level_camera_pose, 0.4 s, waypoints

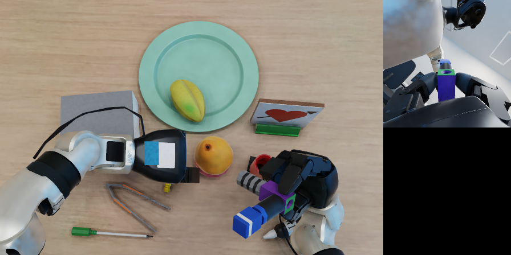R 109 511 43, -72 -57 -41, 7 -64 76, 23, tips -7 65 133, -8 96 127, -46 39 61. L -55 677 105, 1 100 2, 98 0 -22, 35, tips 4 62 125, 4 106 131, 44 45 57. Camera 728, -2 96 27, 100 2 0
R527628261428443459507436576023t500500500i500500500m500500500 L486669276501600502598500478035t500500500i500500500m500500500

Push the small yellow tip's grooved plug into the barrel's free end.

R527628261429443459507436576002i500501500 L486679277500600501597500478033i500499500
